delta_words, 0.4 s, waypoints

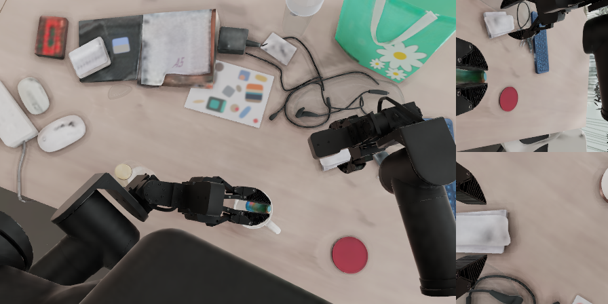R 262 867 150, -8 100 -4, -27 1 96, 66. L 67 742 12, 84 52 -11, -13 1 -99, 17. Camera 940, 0 99 17, 100 0 0

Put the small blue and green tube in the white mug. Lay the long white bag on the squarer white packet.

R right 14 up 37 away 10 tipnear 2 tipleft 8 L right 1 down 44 near 2 tipnear 1 close 15
